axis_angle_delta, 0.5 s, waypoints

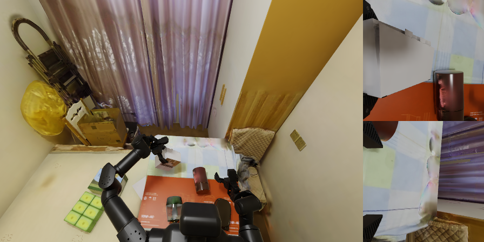R 478 -236 145, 80 11 -58, 13 -99 0, 108. L 542 200 206, 5 -44 -90, -99 -12 0, 85. Camera -58 56 1237, 70 4 -72, 6 -100 0

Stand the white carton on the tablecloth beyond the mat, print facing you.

left position: 0.3 2.3 -2.2; rotation: -0.99 -0.13 0.03 21.3; gripper: 4.5
